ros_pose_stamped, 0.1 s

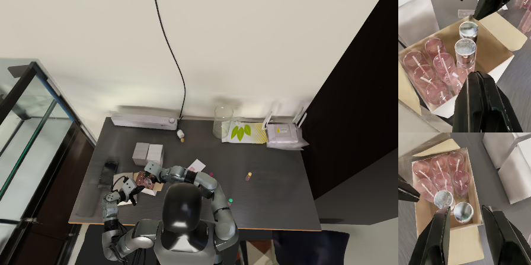R 275 196 122, 25 62 -75, 92 -38 -1, 28. L 225 247 90, 58 -62 -52, -74 -67 -2, 0. Camera -114 -42 1103, 56 3 -83, 7 -100 1
right_pose: {position: {x: 0.2747, y: 0.1960, z: 0.1222}, orientation: {x: -0.778, y: -0.518, z: -0.293, w: 0.200}}
right_gripper: {position: 0.0279}
left_pose: {position: {x: 0.2246, y: 0.2466, z: 0.0902}, orientation: {x: 0.795, y: -0.360, z: 0.450, w: 0.189}}
left_gripper: {position: 0.0000}

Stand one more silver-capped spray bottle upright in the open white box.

right_pose: {position: {x: 0.2854, y: 0.1756, z: 0.1215}, orientation: {x: -0.772, y: -0.503, z: -0.307, w: 0.239}}
right_gripper: {position: 0.0272}
left_pose: {position: {x: 0.2216, y: 0.2475, z: 0.0854}, orientation: {x: 0.803, y: -0.353, z: 0.440, w: 0.192}}
